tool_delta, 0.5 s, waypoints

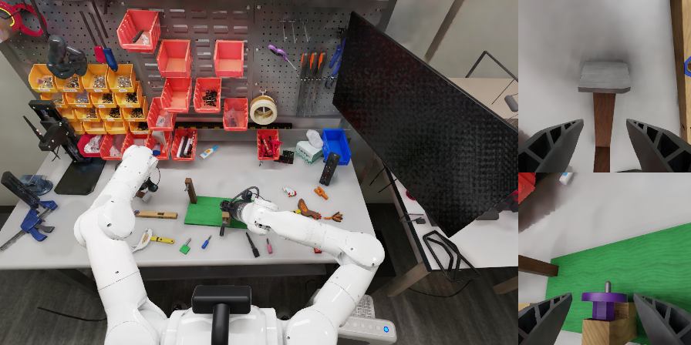R -91 958 565, -43 72 54, 84 54 -4, 57. L -505 983 671, -37 91 18, -40 2 -92, 39. Camera 1046, 3 78 62, 100 -3 0

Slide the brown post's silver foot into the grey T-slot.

R501500501500501501499 L493498511501497503499
